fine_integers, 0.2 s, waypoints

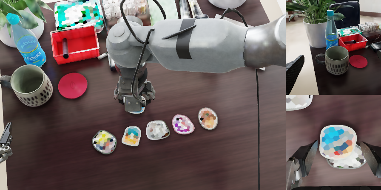R 491 1 17, 0 0 -100, 20 98 0, 67. L 419 336 233, 92 -25 -28, -26 -97 2, 100. Camera 107 54 908, 41 -8 -91, -19 -98 0
49053,137,1697,3230,31219,-21,6731,41909,33557,23309,23688,-2898,17615,10040

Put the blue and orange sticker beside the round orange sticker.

49050,38,1188,3185,31226,-24,6630,41909,33557,23309,23688,-2898,17615,10040
